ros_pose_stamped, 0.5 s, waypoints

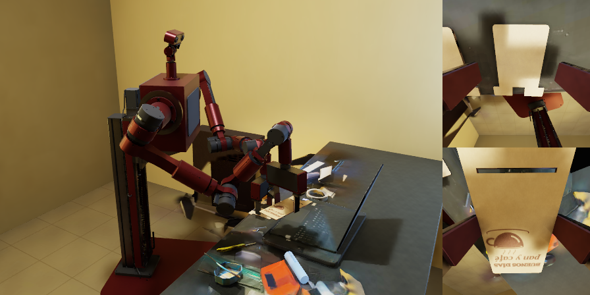R 532 -313 181, 9 -2 -100, 71 -70 8, 87. L 445 -70 32, 1 1 -100, -46 -89 -1, 92. Base. Camera 473 -1605 867, -13 93 -34, 99 14 0
right_pose: {position: {x: 0.5318, y: -0.3131, z: 0.1810}, orientation: {x: 0.921, y: 0.386, z: 0.035, w: 0.027}}
right_gripper: {position: 0.0874}
left_pose: {position: {x: 0.4449, y: -0.0696, z: 0.0321}, orientation: {x: -0.972, y: 0.237, z: -0.002, w: 0.006}}
left_gripper: {position: 0.0917}
base: {forward: 0.0000, left: 0.0000, turn_left: 0.000}

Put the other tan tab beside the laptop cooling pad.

right_pose: {position: {x: 0.5319, y: -0.3131, z: 0.1812}, orientation: {x: 0.921, y: 0.386, z: 0.036, w: 0.027}}
right_gripper: {position: 0.0464}
left_pose: {position: {x: 0.4450, y: -0.0688, z: 0.0531}, orientation: {x: -0.971, y: 0.238, z: -0.003, w: 0.004}}
